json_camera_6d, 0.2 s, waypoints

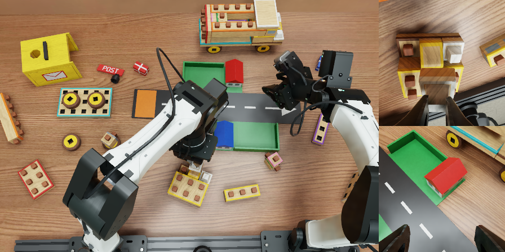R 225 -115 853, -52 -27 81, 72 -65 25, 58. L 14 90 801, 7 60 80, 93 25 -27, 17. Camera 908, 1 -34 -94
{"right": {"position": [0.225, -0.115, 0.853], "rotation": [-0.455, -0.712, -0.534, 0.721, -0.647, 0.249], "gripper": 0.058}, "left": {"position": [0.014, 0.090, 0.801], "rotation": [0.360, -0.761, 0.539, 0.930, 0.250, -0.268], "gripper": 0.017}}

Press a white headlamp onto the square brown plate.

{"right": {"position": [0.225, -0.115, 0.853], "rotation": [-0.455, -0.712, -0.534, 0.721, -0.647, 0.249], "gripper": 0.058}, "left": {"position": [-0.007, 0.090, 0.824], "rotation": [0.361, -0.745, 0.561, 0.931, 0.326, -0.166], "gripper": 0.003}}
